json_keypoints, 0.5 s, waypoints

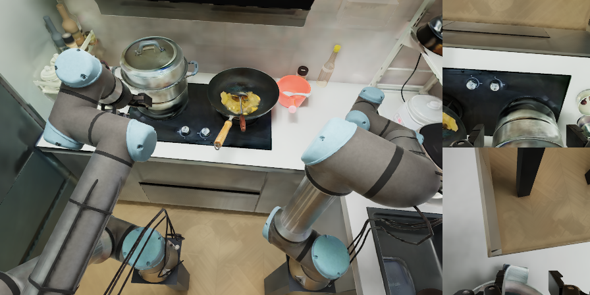R 427 -427 102, -18 5 -98, 20 98 2, 49. L 373 343 424, 47 1 -88, -2 100 -1, 87. Camera -162 49 1031, 55 1 -84, 4 -100 1
{"right": {"points": [449.3, -433.5, 219.4, 420.5, -460.9, 101.0, 434.5, -393.0, 102.1]}, "left": {"points": [316.1, 342.1, 529.8, 371.8, 396.4, 423.8, 374.1, 289.1, 424.5]}}

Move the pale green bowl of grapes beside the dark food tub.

{"right": {"points": [472.5, -414.4, 250.7, 469.2, -442.5, 130.4, 458.9, -384.1, 131.7]}, "left": {"points": [316.1, 342.2, 529.8, 371.8, 396.5, 423.9, 374.1, 289.1, 424.5]}}
